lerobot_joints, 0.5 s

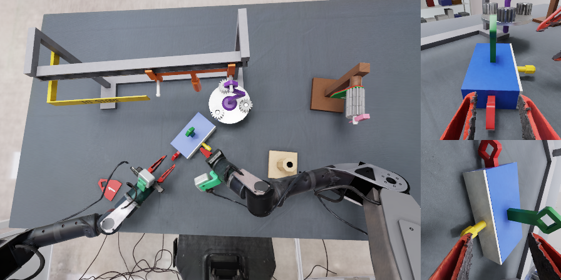R joints 2 156 -49 -82 -70 -22, 352 42 91, 50 60 -62, 53 36 77, 45. L joints 19 117 -51 156 36 -106, 326 177 75, 73 -64 -24, -67 -74 -2, 36. Camera 304 -8 717, 15 7 -99, -2 -100 -7
{"right_j1.pos": 2.3, "right_j2.pos": 155.6, "right_j3.pos": -48.7, "right_j4.pos": -81.6, "right_j5.pos": -70.1, "right_j6.pos": -22.4, "right_grip.pos": 46, "left_j1.pos": 19.5, "left_j2.pos": 117.0, "left_j3.pos": -51.0, "left_j4.pos": 155.7, "left_j5.pos": 36.2, "left_j6.pos": -105.7, "left_grip.pos": 36}

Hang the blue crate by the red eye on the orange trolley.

{"right_j1.pos": 3.2, "right_j2.pos": 156.5, "right_j3.pos": -51.3, "right_j4.pos": -80.8, "right_j5.pos": -68.0, "right_j6.pos": -42.8, "right_grip.pos": 47, "left_j1.pos": 19.5, "left_j2.pos": 117.0, "left_j3.pos": -51.0, "left_j4.pos": 155.7, "left_j5.pos": 36.2, "left_j6.pos": -105.7, "left_grip.pos": 36}
